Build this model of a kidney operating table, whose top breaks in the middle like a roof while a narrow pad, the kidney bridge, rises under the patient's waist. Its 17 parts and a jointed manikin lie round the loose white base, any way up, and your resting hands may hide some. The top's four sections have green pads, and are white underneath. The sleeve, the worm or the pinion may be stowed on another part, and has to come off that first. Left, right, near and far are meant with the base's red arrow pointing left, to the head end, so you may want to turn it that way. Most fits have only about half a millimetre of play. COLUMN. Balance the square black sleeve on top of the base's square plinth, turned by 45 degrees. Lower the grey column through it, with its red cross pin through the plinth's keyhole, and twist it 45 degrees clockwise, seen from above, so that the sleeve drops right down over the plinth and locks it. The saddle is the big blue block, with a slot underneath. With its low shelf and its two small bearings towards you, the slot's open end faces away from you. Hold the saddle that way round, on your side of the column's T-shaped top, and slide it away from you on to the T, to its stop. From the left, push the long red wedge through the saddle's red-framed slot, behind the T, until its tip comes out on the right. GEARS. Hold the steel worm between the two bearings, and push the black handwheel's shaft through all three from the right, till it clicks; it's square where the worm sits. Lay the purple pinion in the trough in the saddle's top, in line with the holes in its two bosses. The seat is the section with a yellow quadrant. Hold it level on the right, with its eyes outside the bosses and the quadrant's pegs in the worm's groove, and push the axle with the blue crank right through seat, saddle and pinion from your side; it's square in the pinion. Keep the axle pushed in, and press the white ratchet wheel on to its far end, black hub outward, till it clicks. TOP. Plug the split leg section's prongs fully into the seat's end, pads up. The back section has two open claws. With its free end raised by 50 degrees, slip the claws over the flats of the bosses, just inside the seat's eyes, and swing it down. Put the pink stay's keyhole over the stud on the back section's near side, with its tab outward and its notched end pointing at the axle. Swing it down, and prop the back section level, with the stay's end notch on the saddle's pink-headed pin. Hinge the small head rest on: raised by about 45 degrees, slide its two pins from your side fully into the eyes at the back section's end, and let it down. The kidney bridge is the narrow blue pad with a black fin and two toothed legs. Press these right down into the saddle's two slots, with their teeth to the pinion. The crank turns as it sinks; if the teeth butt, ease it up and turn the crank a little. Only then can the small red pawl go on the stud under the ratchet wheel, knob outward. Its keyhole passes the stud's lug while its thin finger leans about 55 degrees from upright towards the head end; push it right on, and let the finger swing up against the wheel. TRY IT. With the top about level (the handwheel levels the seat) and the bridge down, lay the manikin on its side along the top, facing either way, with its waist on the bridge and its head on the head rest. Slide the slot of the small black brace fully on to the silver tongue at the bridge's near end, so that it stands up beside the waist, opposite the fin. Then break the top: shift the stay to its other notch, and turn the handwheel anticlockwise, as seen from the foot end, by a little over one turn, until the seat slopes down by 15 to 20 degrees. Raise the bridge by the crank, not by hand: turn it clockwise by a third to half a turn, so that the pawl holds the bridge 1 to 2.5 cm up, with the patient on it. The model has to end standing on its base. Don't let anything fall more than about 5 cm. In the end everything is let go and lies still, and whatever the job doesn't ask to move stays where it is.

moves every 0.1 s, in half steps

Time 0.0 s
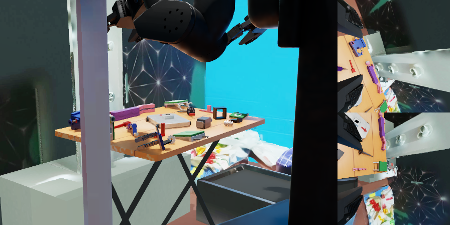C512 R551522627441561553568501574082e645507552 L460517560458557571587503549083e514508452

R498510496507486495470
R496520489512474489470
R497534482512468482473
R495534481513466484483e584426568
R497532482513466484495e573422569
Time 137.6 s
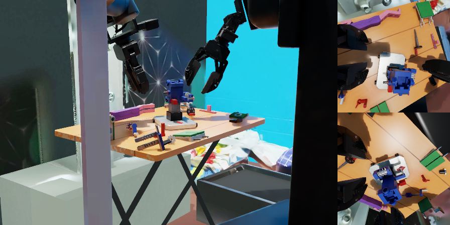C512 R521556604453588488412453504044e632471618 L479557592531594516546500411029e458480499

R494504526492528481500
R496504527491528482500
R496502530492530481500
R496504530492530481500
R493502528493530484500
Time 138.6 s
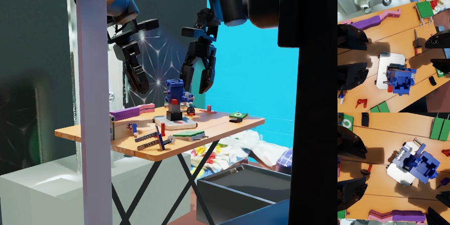C512 R520560617482598491418490556044e613477619 L479557592531594516546500411029e458480499

R496502530492530481500
R498504532492530481500
R496504530493528484500
R497502526494524485500
R498502522496520489500
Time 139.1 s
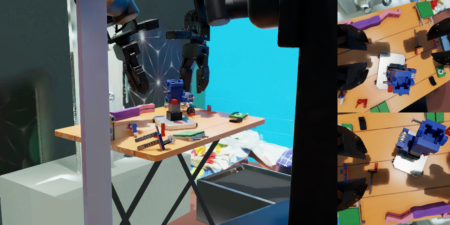C512 R520561623494599488431505573044e602478618 L479557592531594516546500411029e458480499

R497500513498510493500
R501502508498510493500
R500500510496512492500
R501502511495514491500
R500502513496514492500
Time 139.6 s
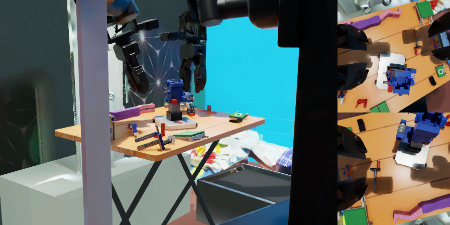C512 R520562626500599486441512580044e596477617 L479557592531594516546500411029e458480499

R500502510498510493500
R500502503498504496500
R502500501
hold
hold
hold
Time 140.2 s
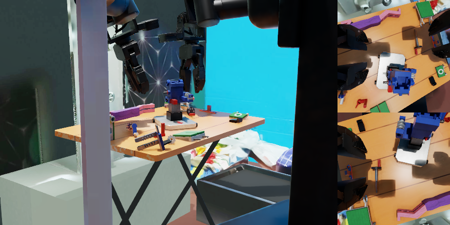C512 R520562627502599485444513582044e593477617 L479557592531594516546500411029e458480499

R496516492500500497475
R492534488499502494475
R493528489499500494480
R498526493499500494491
R497526495
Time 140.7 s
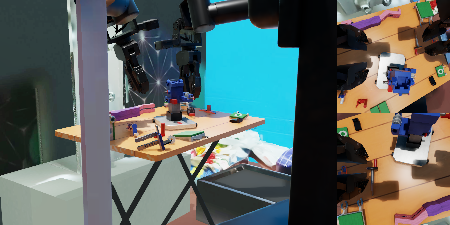C512 R518568625505599484445516582021e588479614 L479557592531594516546500411029e458480499

R496524492
R501522496
R501518498
R500516497
R498510499501500498500
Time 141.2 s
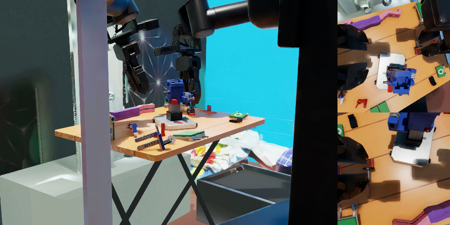C512 R518573624506599484445517582021e587481612 L479557592531594516546500411029e458480499

R498510499
R501512498
R503514500
R501512498
R498506499500500500479
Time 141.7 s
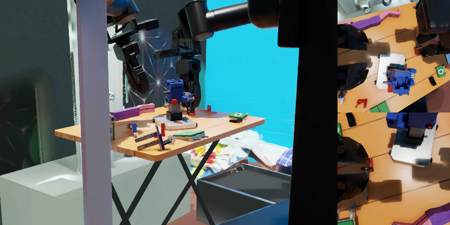C512 R518575624507599484445517582018e586482611 L479557592531594516546500411029e458480499

R498502499500500500479
R498502499500500500486
R500502500500500500494
R500500500500500500494
R500500500500500500494
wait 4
R500474500 L517516498503512490490
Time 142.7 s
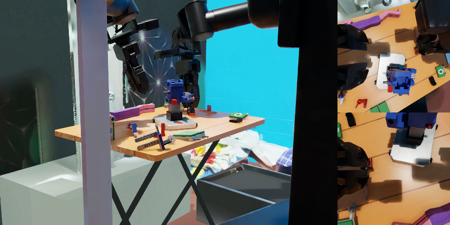C512 R519575624507598484446517582007e586482612 L479557592532593516544500410028e458480499

R500446500 L535532498506524479490
R493446502502488504494 L542542493506528474492
R489464501503474505494 L542542493506528474500
R494484498502466504494 L541542494507528475500
R493492499502462504494 L542542493507528475500
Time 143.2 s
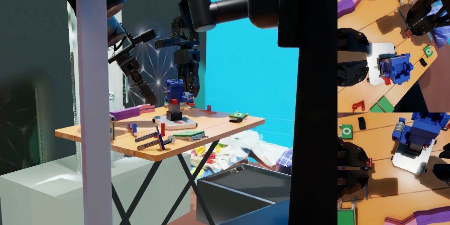C512 R517566624507599487431514571007e589477616 L489566591555583511520500402020e463485503

R496494502503462505494 L541542494505524478500
R494494501503462505494 L538542494502520481500
R494494501503460505494 L530540498502512488500
R492494501503460505494 L523538500
R493494502503462505494 L513524500
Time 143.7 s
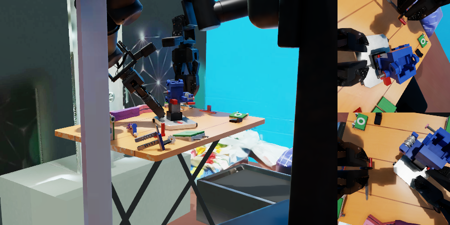C512 R516565624506599491410509543007e592474618 L496575590565576506509501400020e471489513

R493492502503462505494 L507510498
R493492502503462505494
R492494501503460505494
R493494502503462505494
R496494505503462505494
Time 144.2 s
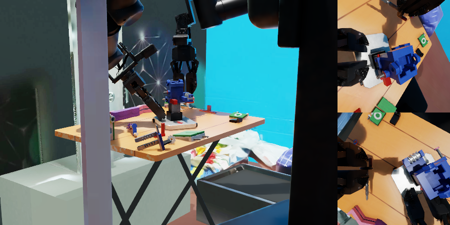C512 R514563623504600496400504509007e593471620 L497576590565576506509501400020e471489513

R493494505503462505494
R493494505503462505494
R493494505503462505494
R493494502503462505494
R493494502503462505494
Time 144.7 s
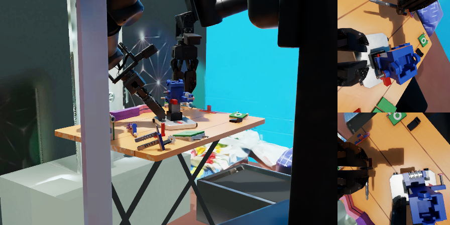C512 R513562624500600499403500478007e592468621 L497576590565576506508501400020e471489513

R492494501503462505494
R492494504503462505494
R493492502503462505494
R493492502503462505494
R493494502502462504494
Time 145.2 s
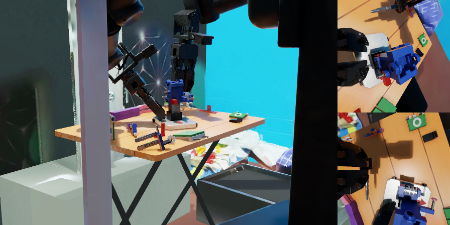C512 R511561623495600501418496442007e589464622 L497576590565576506508501400020e471489513

R493494502503462503494
R492492504505462504494
R492492501503462505494
R492492501503462505494
R492492501503462505494
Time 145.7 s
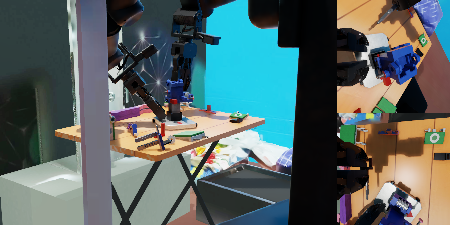C512 R509560624490600501444496417007e584459622 L497576590565576506508501400020e471489513

R493492499502462504494
R494492501502462504494
R492492501502462504494
R491492498503462505494
R491492495503462505494
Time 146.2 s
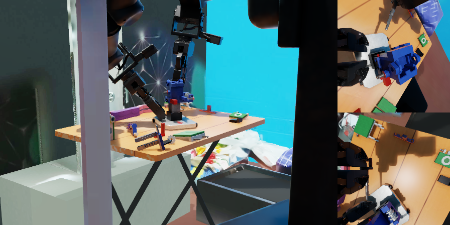C512 R507558624486599500475496403007e581455622 L497576590565576506508501400020e471489513

R495492493501460506494
R494492495502460504494
R494492495502462504494
R494494495502462504494
R494494495503462505494
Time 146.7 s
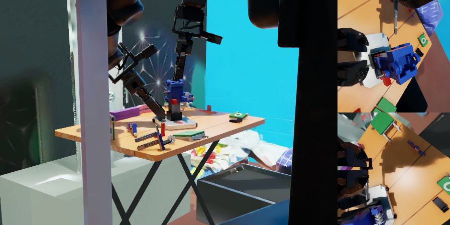C512 R505557624482598496510498401007e581450622 L497576590565576506508501400020e471489513

R495494496503460505494
R497494495502460504494
R497494495502462504494
R498496496500478503494
R501498498500494500494
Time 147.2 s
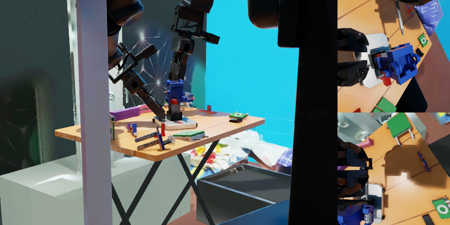C512 R504556624480598493537501407007e582446623 L497576590565576506508501400020e471489513

hold
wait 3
R503500490
R505500484 L500502500
R507500482
R504500485500500497494 L500504500
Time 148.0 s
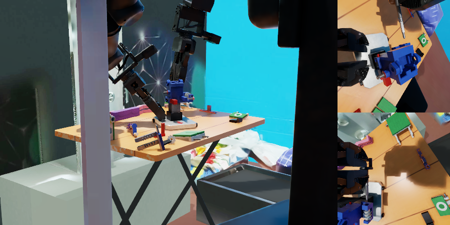C512 R505556621481598493537501407007e582446624 L497576590565576506508501400020e472489513

R504500485
R498498490 L500504500
R498498496 L500506500
L500510500
L498512499
